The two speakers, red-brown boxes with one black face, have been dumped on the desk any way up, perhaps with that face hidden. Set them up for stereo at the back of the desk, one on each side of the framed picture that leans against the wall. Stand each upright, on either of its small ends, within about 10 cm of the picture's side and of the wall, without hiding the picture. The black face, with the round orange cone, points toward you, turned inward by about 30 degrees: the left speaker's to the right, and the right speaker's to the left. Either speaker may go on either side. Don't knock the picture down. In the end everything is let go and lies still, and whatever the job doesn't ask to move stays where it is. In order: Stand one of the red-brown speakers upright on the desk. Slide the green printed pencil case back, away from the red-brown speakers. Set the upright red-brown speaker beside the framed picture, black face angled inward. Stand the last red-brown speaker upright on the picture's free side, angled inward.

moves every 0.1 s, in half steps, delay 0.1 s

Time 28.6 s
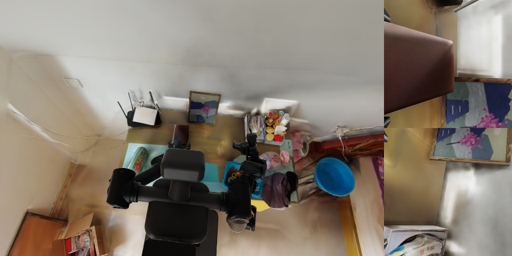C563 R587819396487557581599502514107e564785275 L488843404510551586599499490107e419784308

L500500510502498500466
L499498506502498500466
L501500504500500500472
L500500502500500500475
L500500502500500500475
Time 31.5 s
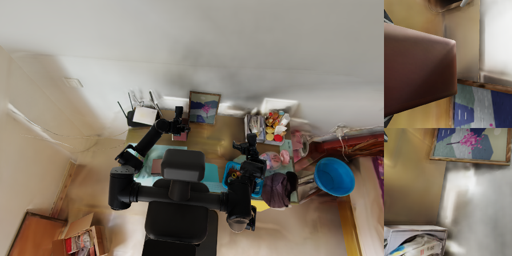C563 R587819396487557581599502514107e564785275 L488823416507592539599497490098e429771340

hold
L510498488492496499490
L522498474486492498490
L540498459477490494490
L548498447468488493490e526494510
L551500443466486494490e524490512
L548498447469488497490
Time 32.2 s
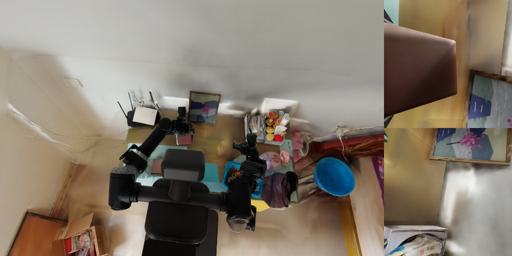C563 R587819396487557581599502514107e564785275 L496822407508597522600492500098e434771341

L531500466482494499490
L529500467482494499490e487472531
L537502455471488499490e484464537
L523504470482494503490
L523504470484494501490
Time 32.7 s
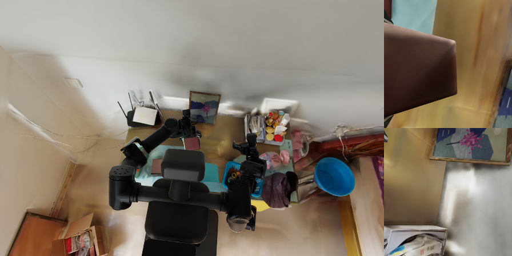C563 R587819396487557581599502514107e564785275 L506821396511599501599489511098e435766346

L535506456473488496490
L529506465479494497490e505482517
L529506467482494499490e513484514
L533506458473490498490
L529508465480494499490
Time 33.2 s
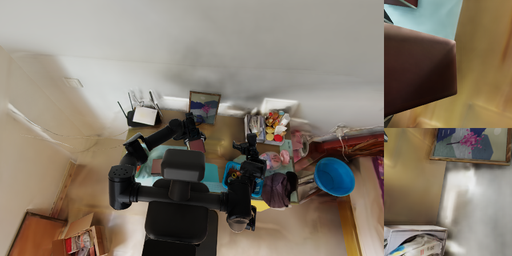C563 R587819396487557581599502514107e564785275 L514821387514597483597489521098e437763349

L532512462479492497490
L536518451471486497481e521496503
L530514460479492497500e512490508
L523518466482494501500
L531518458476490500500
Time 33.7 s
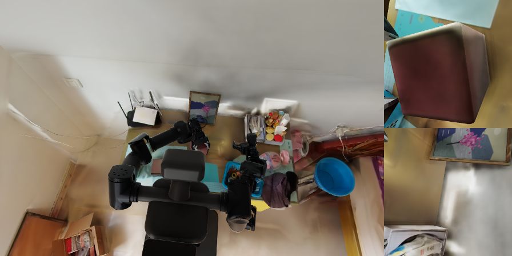C563 R587819396487557581599502514107e564785275 L523822378520592466595491530074e443762350

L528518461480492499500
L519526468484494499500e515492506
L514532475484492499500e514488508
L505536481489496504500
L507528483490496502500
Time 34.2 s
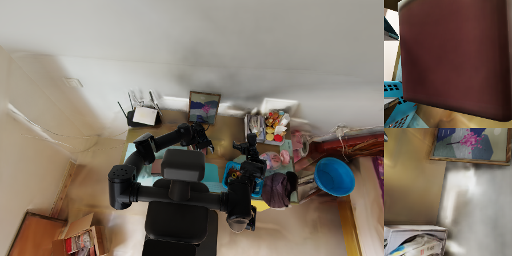C563 R587819396487557581599502514107e564785275 L530826370525585454592493538073e448761349

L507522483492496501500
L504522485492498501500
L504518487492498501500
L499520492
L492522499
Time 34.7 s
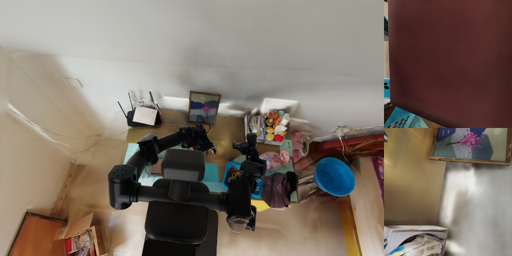C563 R587819396487557581599502514107e564785275 L533829367527582449591495540073e452761349

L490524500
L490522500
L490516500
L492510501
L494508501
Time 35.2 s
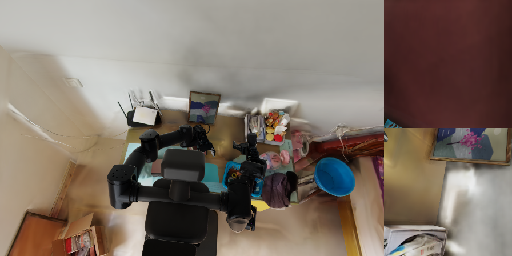C563 R587819396487557581599502514107e564785275 L533832367527582449591495540073e452757352

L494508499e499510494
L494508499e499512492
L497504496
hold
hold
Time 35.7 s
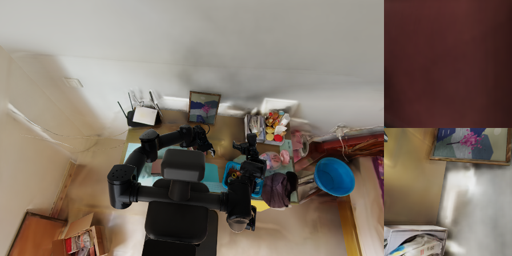C563 R587819396487557581599502514107e564785275 L532833367526582449591496540073e452757352

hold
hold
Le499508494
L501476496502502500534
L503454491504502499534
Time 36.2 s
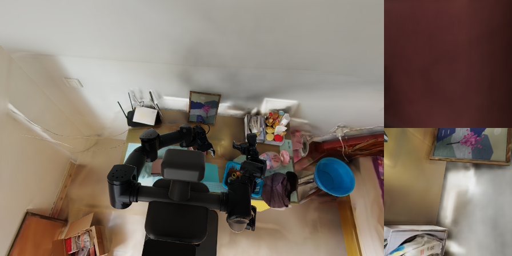C563 R587819396487557581599502514107e564785274 L532832367526582449591496540077e451757352

L488436490510506500525
Re533492488 L472432491514510500508e433512501
Re540490487 L470440491516510499500e442516494
R487504496497492496500 L462458490516510497500
R464500502498484498500 L440472496524516500500
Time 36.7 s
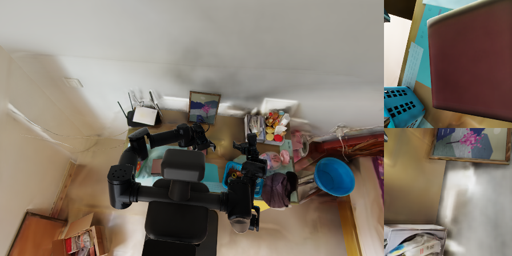C563 R586819396487557581599502515107e568784273 L527819365522588457594493534107e438757353

R468498503500486500500 L447484501520512501500
R458496505500480498500 L449490500520514501500
R434498507499472496500e553482501 L440494504525516502500
R448498507499478496500e549484502 L454494504519512503500
R450500504499476496500 L452494502521514503500
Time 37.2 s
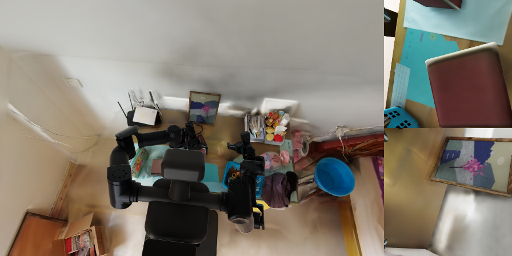C563 R575819397474559577595500532107e574783274 L513815367517595473597489521107e423754354

R436498505497468496500 L438496502527518502500e438462504
R454500504498478498500 L452498502518512501500e451462510
R460498505500478498500 L450498502519512503500
R446500503497470496500 L440498502527516502500
R460500505499478496500 L451500498519512503500
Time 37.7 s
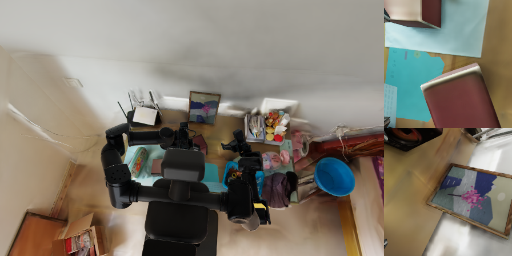C563 R562819397458561568585499553107e580780277 L500815368514599492599487507107e411748354

R463498506500478498500 L452500494517512503500e456470493
R454502502498470498500 L439498498525516502500e443464487
R466500504500478498500 L447500499519512503500
R472500505499480496500 L450500494516512501500
R462502502497474496500 L439500496522516500500
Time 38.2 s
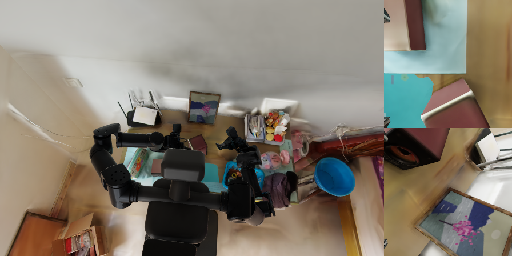C563 R552818398446562556570497571107e585778284 L487815369512599509599489494107e398742351

R470498505500480498500 L444502495517512503500
R476498504500480498500 L446500491517510503500
R472502501497476496500 L438500492522514500500
R474500504497478496500 L437502488516512501500
R476498504500478498500 L437504486515510504500
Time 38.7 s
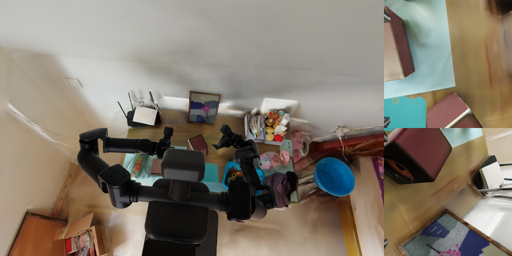C563 R543818398437565542553497585107e588776292 L473814370513596527598493480107e385738342

R478500504500476498500 L434502491521512503500
R482500503498478498500 L431504487518512501500
R485498505498480498500 L430506483513510502500
R485498505500480498500 L428506484509506503500
R484500503500478498500 L426506484508506501500
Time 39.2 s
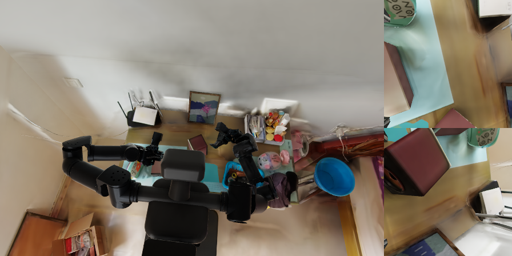C563 R536818398431567526532497595107e589773300 L456815369515590541595498470107e373731329

R486500502498478498500 L424506484
R489500504498480500500 L422506483500500502500
R487498506500480500500 L424504484502500502500
R489498506500478500500 L426504484
R489496506498478500500 L424506484
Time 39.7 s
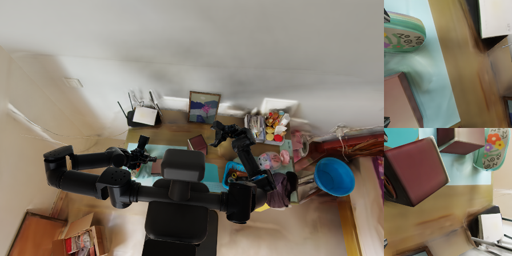C563 R532818398429570509510497599107e588770309 L438815367516588545594500467107e364722313

R493498505498482500500 L429506490
R495498507500490502500 L450506492
R499498506500492502500 L460506493
R501498504498492502500 L462506492
R499498504500492502500 L460506493
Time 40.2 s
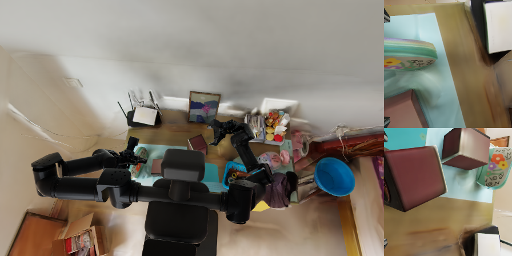C563 R530818398430572496493499600107e586768316 L425816365516588545594500467107e361716302

R499498504500494502500 L468506493
L475504494
R501498504501500504500 L479504495
R500500502501498504500 L481504495
R500500502499498504500 L483504495
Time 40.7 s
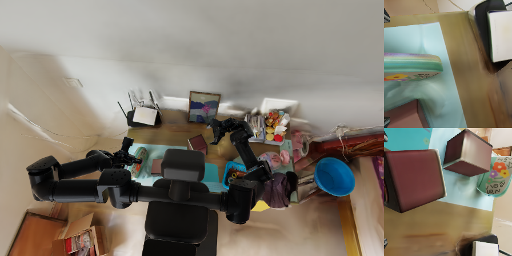C563 R529817398432572491486499599107e585766319 L418817365515588545594500467107e361713298

R501498504499500504500 L483504495
R503498506 L489502496
R500498502500488502500 L495502497
R500498500498472500500 L499502496
R499494506498468500500 L499502496
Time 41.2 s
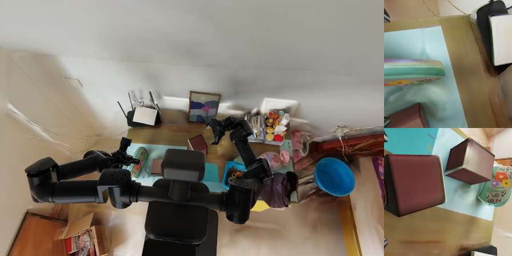C563 R529818397434573482475501597107e583765323 L415817365515588545594500467107e361713297

R504492510498470500500
R504494511500486502500
R500494512
R501496508501506506500
R503498506501506506500e512492500
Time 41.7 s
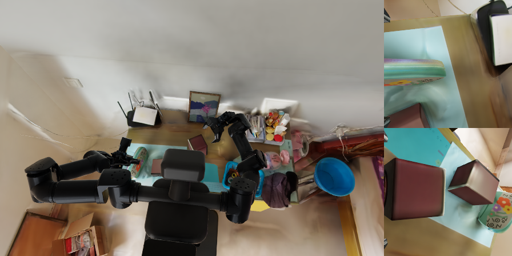C563 R529817397441574469456503590107e577760332 L415817364515588545594500467107e361712296

R501498506501506506500
R505498505501506504500
R503498504
hold
hold
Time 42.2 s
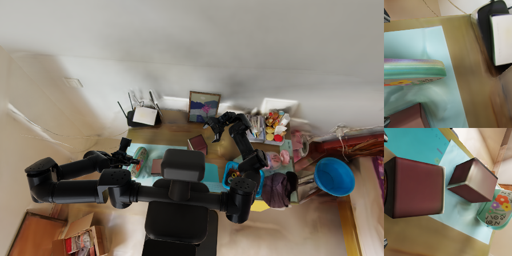C563 R529817397439573470458502591107e578760332 L415817364515588545594500467107e361712296

hold
hold
hold
L510524510500502500491
L517544517500502500491
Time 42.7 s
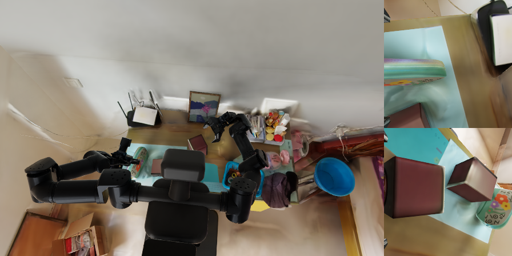C563 R529817397439573471459502591107e578759332 L415818365515588545594500467106e361713297

L514536512500502500493
L507532505500500500490
L503534506500500500492
L505536503500500500494
L503522504
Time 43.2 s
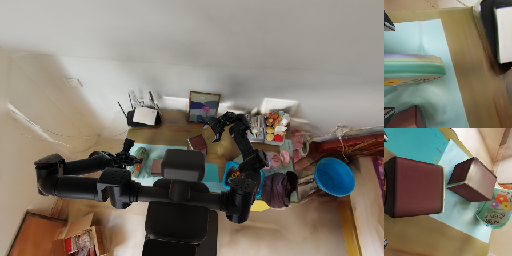C563 R529817397439573471459502591107e578759332 L418827367516588545594500467092e362718304

L502518500498500502494
L500516502500500502494
L502518500500502500495
L500518498
L500512500
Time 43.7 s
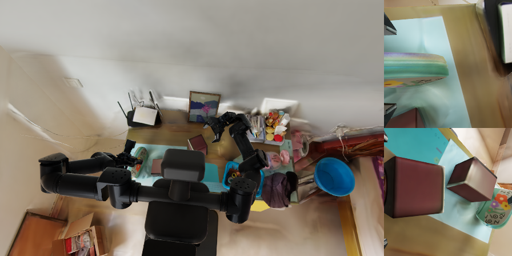C563 R529817397439573471459502591107e578759332 L418831367515588545594500467085e363721307

L502510500500500500491
L502512502500500500491
L502512500500500500494
L500506500500500500460
L500502500500500500460
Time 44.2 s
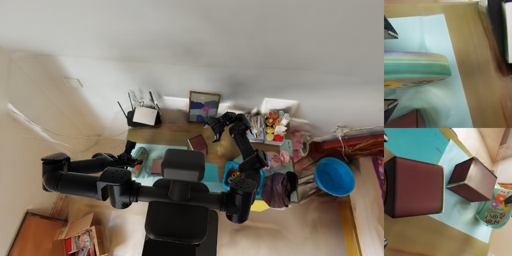C563 R529817397439573471459502591107e578759332 L418834367516588545594500467072e363722309

L500500502500500500469
L500500502500502500489
L500500502500502500493
L500500500500500500494
L500500500500500500495
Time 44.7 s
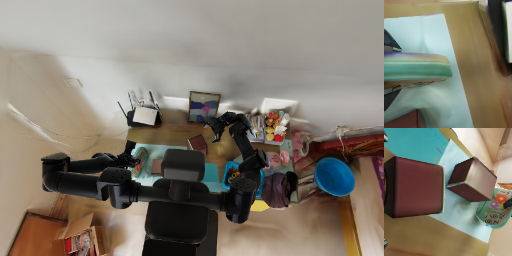C563 R529817397439573471459502591107e578759332 L418834367516588545594500467042e363722308

L502500500500500500505
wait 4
L498496498500500500490
L493490497
L477490494500504500490
L467492497502506500490
L463494498502504502490
L478496500
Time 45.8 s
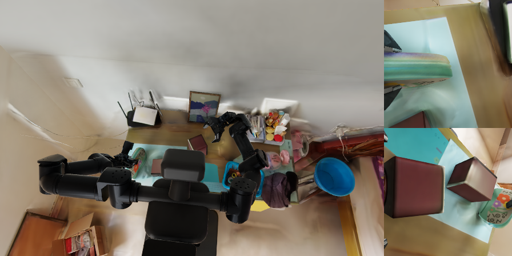C563 R529817397439573471459502591107e578759332 L414833366517588544593500464041e362720305

L482498499500502500490
L482500499
L476500500500502502490
L482500499
L482500499502502500490
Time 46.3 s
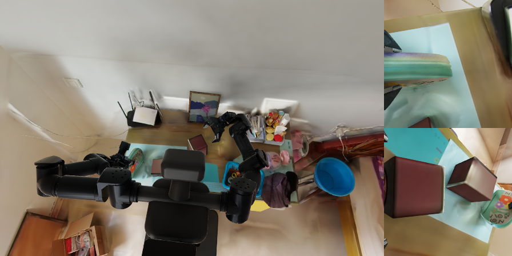C563 R529817397439573471459502591107e578759332 L410833365518588543592500462040e362718303

L486500502
L488504500
L492506499
L494504501
hold
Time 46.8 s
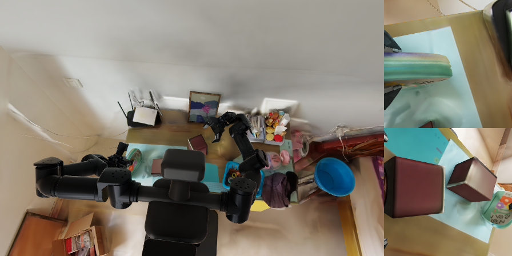C563 R529817397439573471459502591107e578759332 L407834365519588544592500461040e362718302

hold
hold
L498500500500502502536
L498500500500502502536
L498500500500500500528
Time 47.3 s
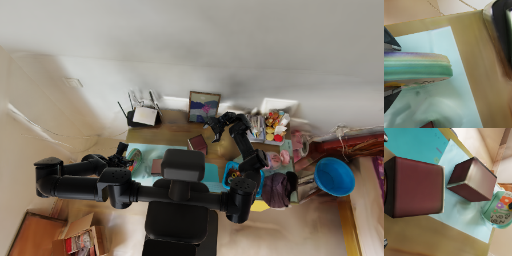C563 R529817397439573471459502591107e578759332 L407834365519588544592500460056e362718302

L498500502500500500510
hold
hold
hold
hold
L500474498500500500532
